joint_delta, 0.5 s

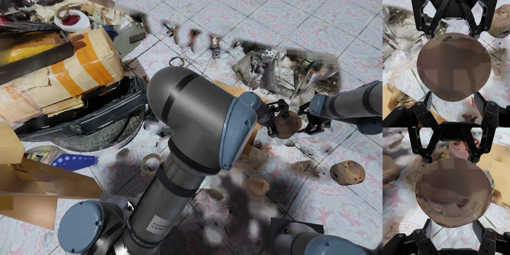R joints -100 -135 -111 -38 121 -115, 495 -379 126, -12 55 -83, 98 20 -1, 74. L joints -122 -146 -99 0 66 40, 475 -280 132, 11 -55 -83, -98 -21 1, 74. Camera 78 1 1002, 37 11 -92, 13 -99 -7

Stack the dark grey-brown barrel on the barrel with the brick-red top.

R546522499477508499499 L522541439538506481499
